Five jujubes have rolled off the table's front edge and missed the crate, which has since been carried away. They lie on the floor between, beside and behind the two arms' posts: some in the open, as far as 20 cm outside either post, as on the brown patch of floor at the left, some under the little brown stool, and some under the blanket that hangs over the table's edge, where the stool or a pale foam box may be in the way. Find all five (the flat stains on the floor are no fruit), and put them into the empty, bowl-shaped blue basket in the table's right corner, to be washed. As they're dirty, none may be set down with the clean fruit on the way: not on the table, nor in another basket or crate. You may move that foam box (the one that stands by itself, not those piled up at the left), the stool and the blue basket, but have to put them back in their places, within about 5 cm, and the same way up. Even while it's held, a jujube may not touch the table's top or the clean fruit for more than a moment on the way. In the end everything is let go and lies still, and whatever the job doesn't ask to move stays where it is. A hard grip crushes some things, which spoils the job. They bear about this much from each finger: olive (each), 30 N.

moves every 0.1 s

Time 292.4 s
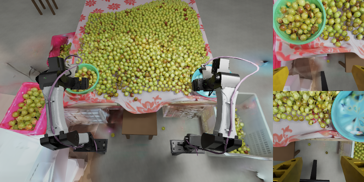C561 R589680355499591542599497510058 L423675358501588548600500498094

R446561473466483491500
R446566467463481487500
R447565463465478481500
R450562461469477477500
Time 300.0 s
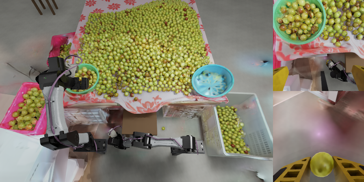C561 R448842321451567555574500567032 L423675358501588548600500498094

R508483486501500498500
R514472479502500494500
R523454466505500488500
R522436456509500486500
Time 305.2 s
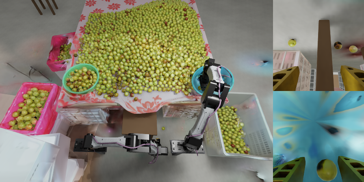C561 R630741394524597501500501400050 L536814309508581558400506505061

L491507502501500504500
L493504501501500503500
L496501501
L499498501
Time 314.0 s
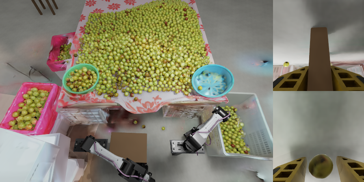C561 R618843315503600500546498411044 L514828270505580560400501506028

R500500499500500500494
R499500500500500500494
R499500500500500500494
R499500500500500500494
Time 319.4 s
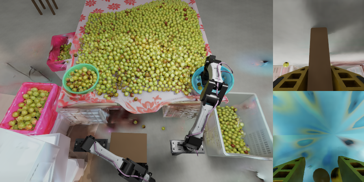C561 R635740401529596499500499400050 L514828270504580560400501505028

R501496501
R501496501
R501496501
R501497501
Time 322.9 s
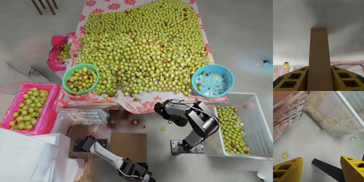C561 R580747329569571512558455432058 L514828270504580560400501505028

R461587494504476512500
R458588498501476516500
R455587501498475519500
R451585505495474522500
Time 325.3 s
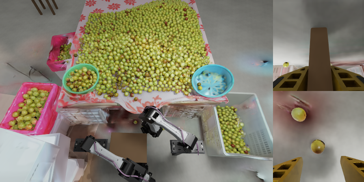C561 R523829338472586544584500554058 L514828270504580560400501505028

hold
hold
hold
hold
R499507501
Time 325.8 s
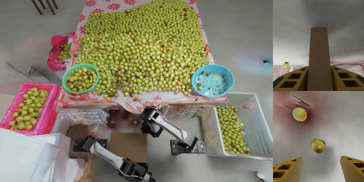C561 R523829338472585543584500555058 L514828270504580560400501505028

R497513502
R492524506
R488531510
R489530510500500500500
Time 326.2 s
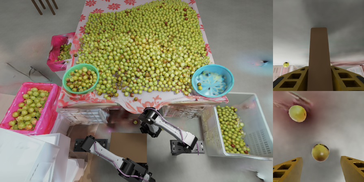C561 R521835339471585544584501555058 L514828270504580560400501505028

R494526508
R498518505
R501513502
R502508501499500498495
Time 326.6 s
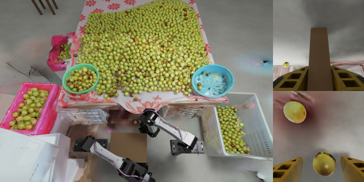C561 R518842341470585544583501555057 L514828270504580560400501505028

R501504502499500498495
R502502501499500498494
R501502501499501498494
R501501502500501499494
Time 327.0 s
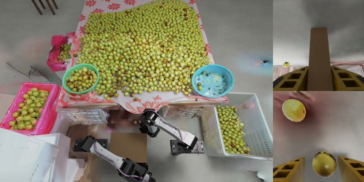C561 R519842340470585543583500556048 L514828270504580560400501505028

R501501502500501499494
R501501502500501499494
R501501502500501499494
R501500502500501499494
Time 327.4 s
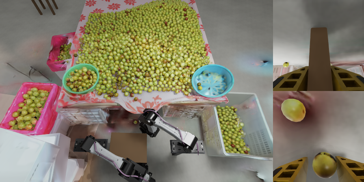C561 R519842340471585543583500556041 L514828270504580560400501505028

R501500502500501500494
R501499502500501500494
R500499502501501500494
R500499502501500500494
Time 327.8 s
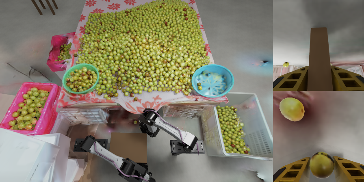C561 R519843340472586543583500555033 L514828270504580560400501505028

R499499501501500500494
R500499501501500500495
R500499501501500500495
R500499501501500500507
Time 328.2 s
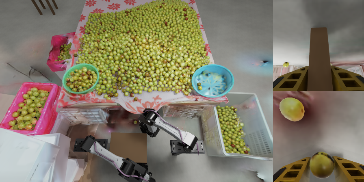C561 R519843340472586543583500555032 L514828270504580560400501505028

hold
hold
hold
hold
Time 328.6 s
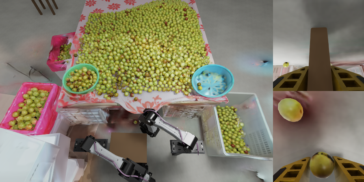C561 R519843341472585544584499555032 L514828270504580560400501505028

R498499500
R498499500
R498499500
R498499500
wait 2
R502493497499500501500
R505485494498501500500
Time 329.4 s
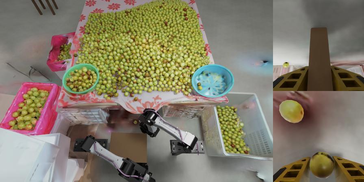C561 R520842340472585544584499555032 L514828270504580560400501505028

R519467488493507500500
R526449487490514501500
R533435488488524501500
R539433488487532499500
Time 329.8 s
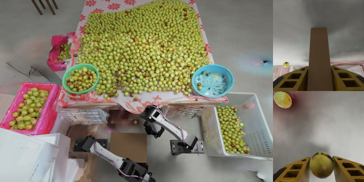C561 R532827334481591538590500544032 L514828270504580560400501505028

R548436484490536493500
R557439478492538486500
R564439477495540482500
R569438478497542479500
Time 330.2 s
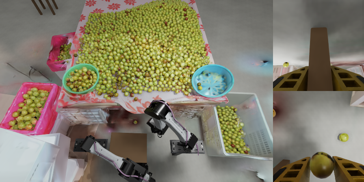C561 R543809331499594535599496514032 L514828270504580560400501505028

R571435480500544479500
R574434481502545479500
R579431482504546479500
R584429483504546478500
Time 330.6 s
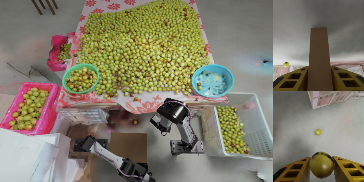C561 R560785330525591533594486468032 L514828270504580560400501505028

R586427484504545476500
R585425485504543475500
R584423485501541475500
R581420487498539475500
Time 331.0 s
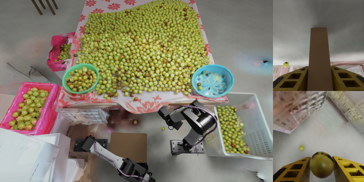C561 R581764332550584523566480428032 L514828270504580560400501505028

R577418490493537477500
R574418490489534479500
R572420494486531484500
R569421496485529488500
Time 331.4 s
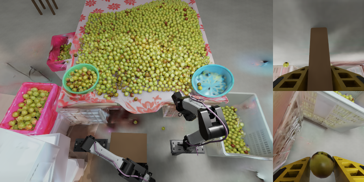C561 R602742339563577498528475407032 L514828270504580560400501505028

R565427508489526494500
R560434516491522499500
R552448530495517505500
R544458540500512510500
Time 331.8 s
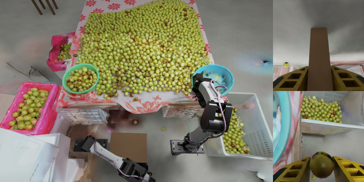C561 R621724351562577485502479402032 L514828270504580560400501505028

R533474552505506515500
R526488560508503519500
R518509559508499521500
R512524556509498523500
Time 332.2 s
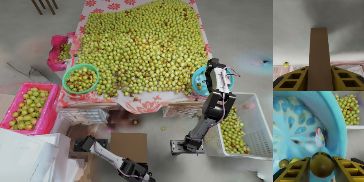C561 R634717374550586492497493400032 L514828270504580560400501505028

R504541541507497520500
R501549533506497516500
R498545522504498511500
R497540514503498507500
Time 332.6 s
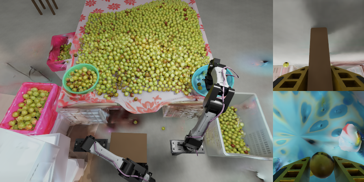C561 R636732386535594499499499400032 L514828270504580560400501505028

R497529506501499505500
R498521501
R500511500500500502518
R500508497499500502518
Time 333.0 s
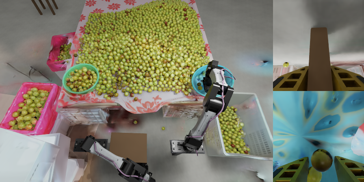C561 R635737388533594502500502400039 L514828270504580560400501505028

R499506495497500502511
R499505493497500502500
R499505492496500502500
R499505492496501502500
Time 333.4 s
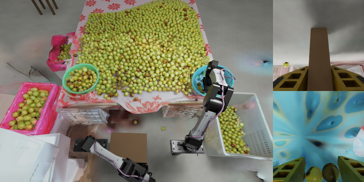C561 R636737389533594503500503400049 L514828270504580560400501505028

R498505492496501502500
R498505493496500502500
R498502495
R499500497
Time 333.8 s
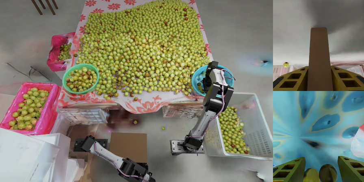C561 R635739387532595500500500400049 L514828270504580560400501505028

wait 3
R501499502
R501499502
R501499502
R501499502
R501499502
R500499502
R500490501501500499508
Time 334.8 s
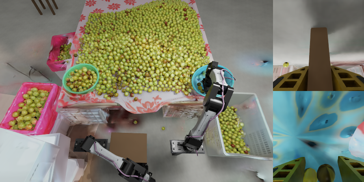C561 R635739387531595499500499400051 L514828270504580560400501505028

R500481500501500499508
R493463492499500497505
R487447483496500495500
R470442465492498489500
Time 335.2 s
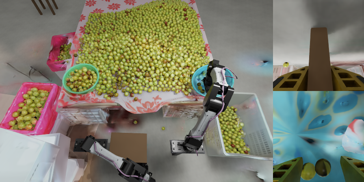C561 R634733385532595496501496400057 L514828270504580560400501505028

R457438451490497483500
R445451436488495480500
R443468425486494479500
R448489420485492478500
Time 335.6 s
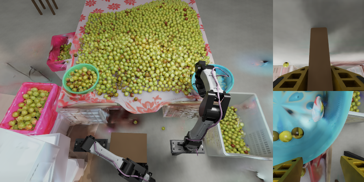C561 R614721368546588490510483402057 L514828270504580560400501505028

R452499421487489477500
R455511427490482477500
R458518432492478478500
R461532443496474481500
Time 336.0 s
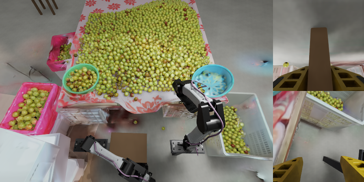C561 R598727346562577488526466410057 L514828270504580560400501505028

R463543455500473484500
R465556469507474490500
R464564480511475495500
R464574491513479501500
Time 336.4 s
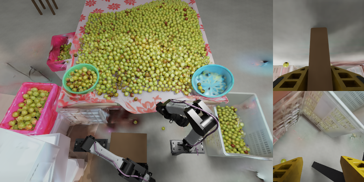C561 R585745330573568507549455425057 L514828270504580560400501505028

R461578498515482506500
R458581504515486513500
R455583506514488517500
R453584508511490521500
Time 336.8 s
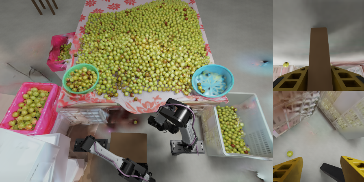C561 R573773327566570527567462436057 L514828270504580560400501505028

R451584510508491523500
R447582514505494526500
R442580518502494528500
R437575523499496529500
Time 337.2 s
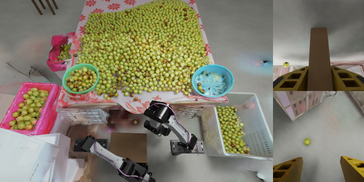C561 R559800330548581532577478439057 L514828270504580560400501505028

R435569526496496530500
R430559529495494529500
R428550530495490526500
R425539525498484520500
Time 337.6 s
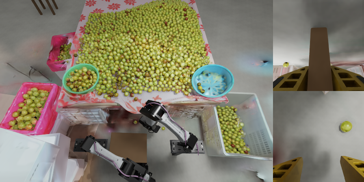C561 R537820340522593531583499444057 L514828270504580560400501505028

R423531521500480514500
R423522517503476505500
R421516513506473497500
R434509506507476491500
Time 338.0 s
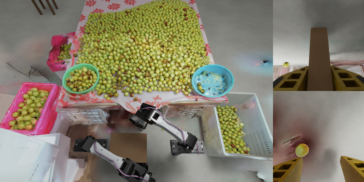C561 R508827349503592539593512464057 L514828270504580560400501505028

R453505503508480486500
R482503499507487485500
R500504498505492485500
R513504496503496487500
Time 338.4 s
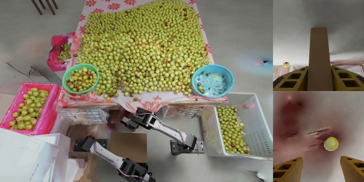C561 R494828349502590544597508479057 L514828270504580560400501505028

R515503497502498490500
R513501497502499493500
R509500498503499495500
R508500498503499496500
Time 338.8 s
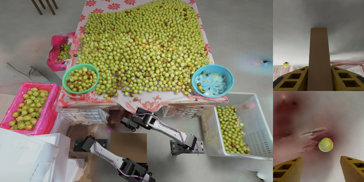C561 R496828349506589544598504480057 L514828270504580560400501505028

R507500499503500497500
R507501498502500497500
R506501498
R504501497
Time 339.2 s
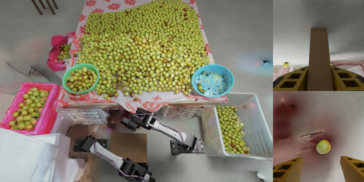C561 R497828349508588547598502480057 L514828270504580560400501505028

R502501497
R501501498
hold
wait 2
R501507501
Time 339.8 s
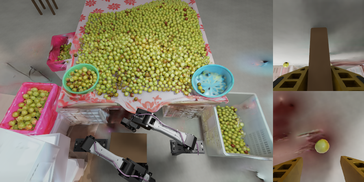C561 R498828349508588547598501481057 L514828270504580560400501505028

R502513503
R502524507
R500531512
R495528515501500503500
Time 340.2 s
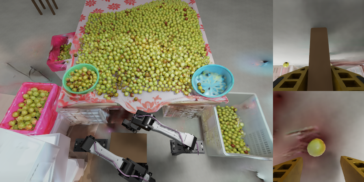C561 R501838348510588546598498481057 L514828270504580560400501505028

R495522517501500503500
R493511516501500504500
R490504514501500504500
R489499511501500504495
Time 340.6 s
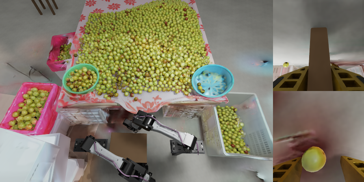C561 R502843350511588546598498481057 L514828270504580560400501505028

R489498509501500504495
R492498507500500503494
R493498506500500503494
R493498506500500503494
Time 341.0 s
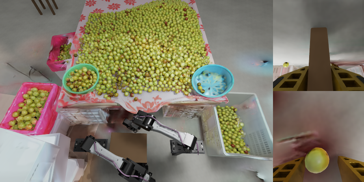C561 R501843351510588546598499481049 L514828270504580560400501505028

R493498506500500503494
R493498506500500503494
R494499504500500503494
R496500502500500502494
